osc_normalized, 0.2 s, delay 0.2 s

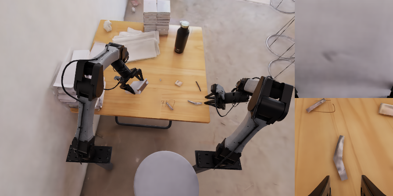R 307 -287 48, 16 79 -59, 98 -21 -1, 35. L 351 98 89, -37 -62 -69, 87 -50 -1, 87. Camera -143 26 867, 48 2 -88, 4 -100 0

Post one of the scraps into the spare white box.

[0.000, 0.000, 0.000, 0.000, 0.000, 0.000, 0.31, 0.000, 0.000, 0.000, 0.000, 0.000, 0.000, -0.71]
